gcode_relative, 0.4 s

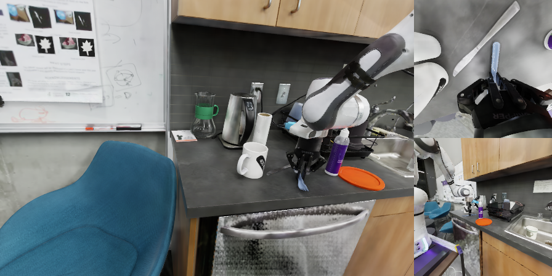R 459 -104 15, 0 1 -100, -71 -70 0, 16. Camera 105 572 410, 75 -54 -38, -55 -83 8

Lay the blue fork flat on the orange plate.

G91 G1 X-4.0 Y2.6 Z11.2 A0.6 B-2.1 C-6.1 S0.0
